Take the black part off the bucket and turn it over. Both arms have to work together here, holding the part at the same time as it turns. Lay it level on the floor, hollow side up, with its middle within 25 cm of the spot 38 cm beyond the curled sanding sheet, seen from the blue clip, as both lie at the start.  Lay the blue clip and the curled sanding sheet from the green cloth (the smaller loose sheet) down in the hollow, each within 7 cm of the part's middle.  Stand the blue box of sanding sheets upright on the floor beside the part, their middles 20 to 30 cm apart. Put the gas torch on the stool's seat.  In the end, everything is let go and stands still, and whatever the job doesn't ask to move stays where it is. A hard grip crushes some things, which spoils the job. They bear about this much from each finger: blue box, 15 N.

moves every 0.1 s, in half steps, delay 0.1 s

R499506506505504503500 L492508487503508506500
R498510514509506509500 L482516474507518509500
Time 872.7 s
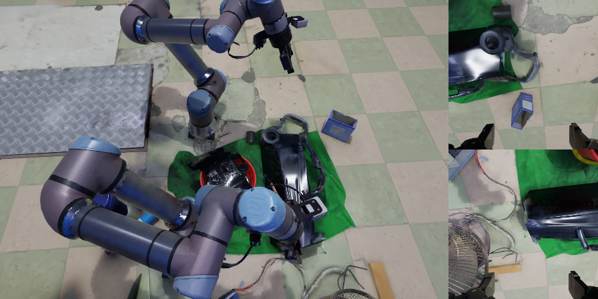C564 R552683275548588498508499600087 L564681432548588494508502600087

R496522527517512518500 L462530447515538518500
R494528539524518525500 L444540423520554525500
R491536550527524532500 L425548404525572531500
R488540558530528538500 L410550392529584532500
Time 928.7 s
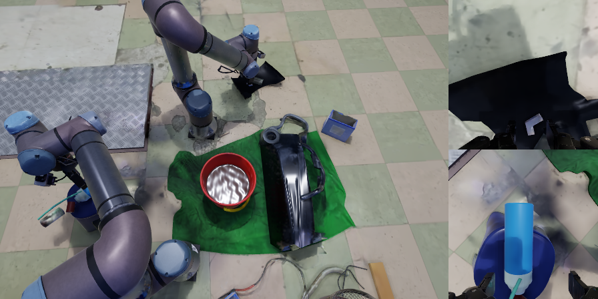C564 R366724327509597479573479435087 L533773496505600498483503598045

L646432408496540515527
L670446391496546515512
L683454379498548514500
L690458372498546512500
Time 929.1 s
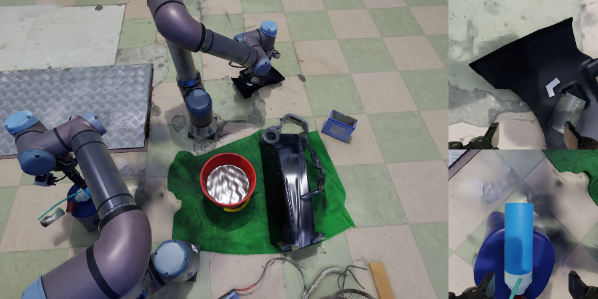C564 R366724327509597479573479435087 L549764486499600496498504600078

L693458367499544510500
L694458363499542508500
L694458361499540506500
L694458359499538506500
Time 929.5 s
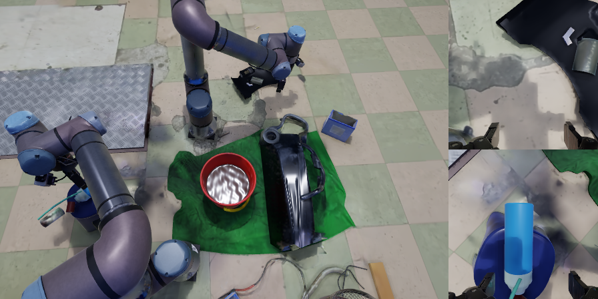C564 R366724327509597479573479435087 L572758471494600496516505599078

L692460357499534504500
L692460357500532502500
L691462355500528498500
L691464355499526496500
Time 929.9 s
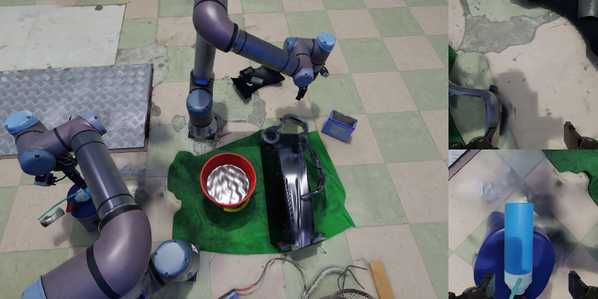C564 R366724327509597479573479435087 L595753454492600497531506595078

L691466355499524494500
L694468357499524494500
L686472362499520492500
L679476369499518490500
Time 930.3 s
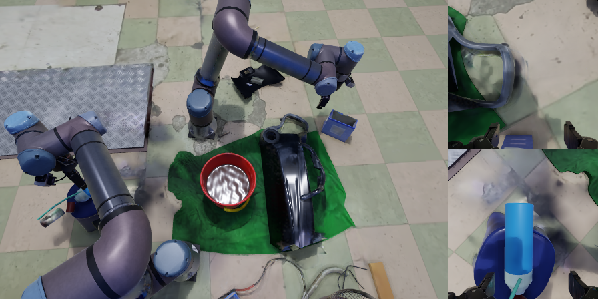C564 R366724327509597479573479435087 L618749437493600497541505591078

L652496389499514492500
L628516409499510492500
L588536439499508494500
L557550461
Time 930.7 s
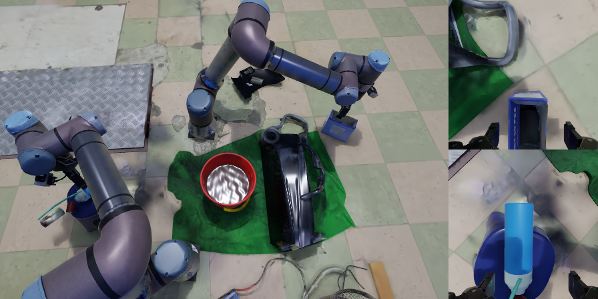C564 R366724327509597479573479435087 L637748423497600497547504588078

L533542479
L519530489
L509518495
L506510497
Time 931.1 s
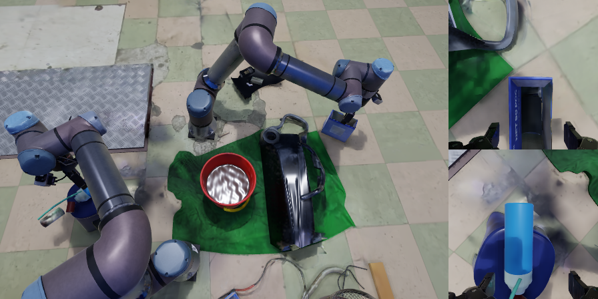C564 R366724327509597479573479435087 L642753420498600497548504588078

L504506499
L502504500
hold
hold
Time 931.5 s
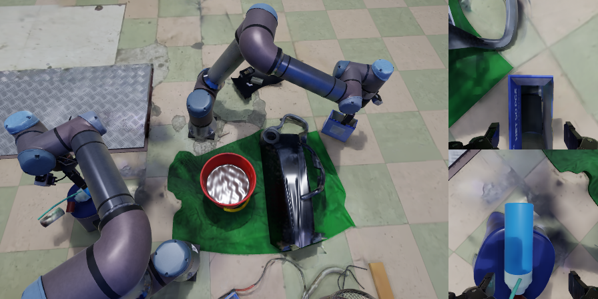C564 R366724327509597479573479435087 L643753420498600497548504588078

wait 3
L500506500
L500514500
L500522500
L498530500
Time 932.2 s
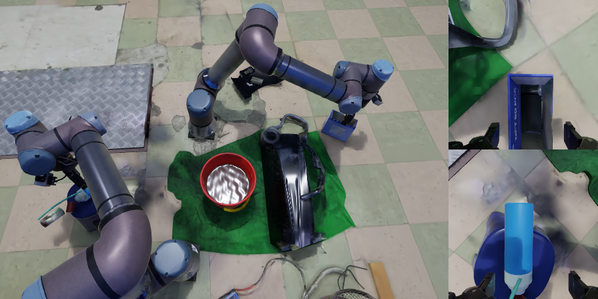C564 R366724327509597479573479435087 L643754420498600497548504587078

L498532500502498500500
L498534500
L498534498
L498534498
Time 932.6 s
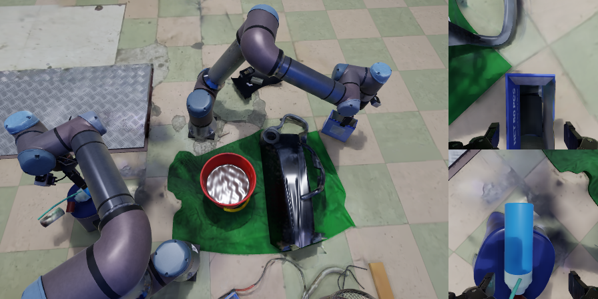C564 R366724327509597479573479435087 L643757420499600497548503588078

L496528499500498502480
L496522499500500502480
L496514501500500502480
L498510500
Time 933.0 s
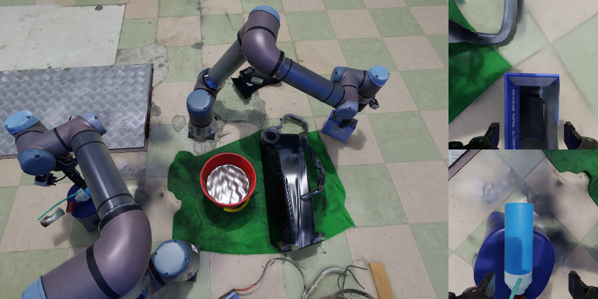C564 R366724327509597479573479435087 L643761419499600498548503588073

L498506500500500500490
L498504500
L498504500
L498504500
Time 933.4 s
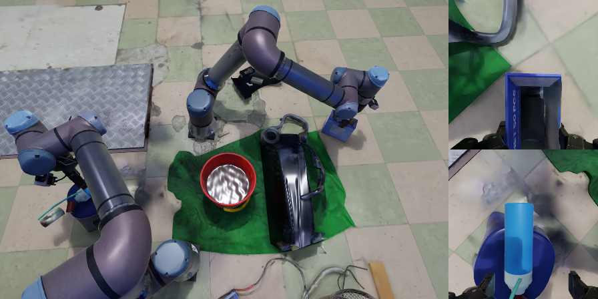C564 R366724327509597479573479435087 L643761419499600498548503588058

L498502500
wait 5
L498482500
L498462500
L491438507
L488416514
